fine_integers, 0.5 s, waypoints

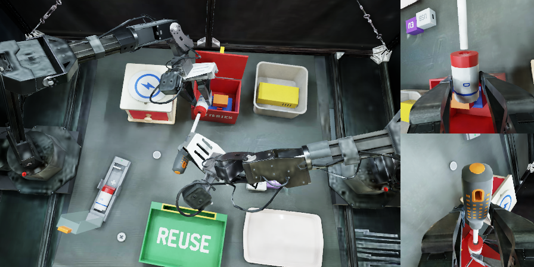R 1 44 192, 29 61 -74, 40 63 67, 29. L 156 10 142, -54 -36 -76, 7 88 -47, 32. Camera -182 12 923, 30 0 -95, 4 -100 1
60,4371,19241,7450,27225,10669,2947,15592,954,14174,-2786,-25151,5981,3224

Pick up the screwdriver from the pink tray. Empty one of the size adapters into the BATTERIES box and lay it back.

857,4146,18976,7469,27224,10666,1558,15712,1013,14160,-2806,-25168,5985,2008
